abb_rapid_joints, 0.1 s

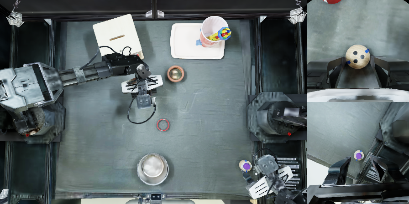R joints 72 -10 45 -16 69 142, -183 -357 74, 29 18 -94, 48 -88 -2, 61. L joints 23 29 3 -27 65 115, 91 40 14, -42 -7 -91, -18 98 1, 40. Camera 3 -6 849, 8 1 -100, 0 -100 -1
T_ROB_R: MoveAbsJ [71.8,-9.9,44.6,-15.7,68.6,141.7], vmax, fine, tool0;
T_ROB_R: g_MoveTo 61.5;
T_ROB_L: MoveAbsJ [23.2,29.0,3.3,-27.0,64.6,114.7], vmax, fine, tool0;
T_ROB_L: g_MoveTo 40.4;

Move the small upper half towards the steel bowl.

T_ROB_R: MoveAbsJ [72.4,-7.0,44.1,-16.2,67.9,143.0], vmax, fine, tool0;
T_ROB_R: g_MoveTo 62.6;
T_ROB_L: MoveAbsJ [23.3,28.8,3.2,-27.1,64.7,114.6], vmax, fine, tool0;
T_ROB_L: g_MoveTo 0.0;
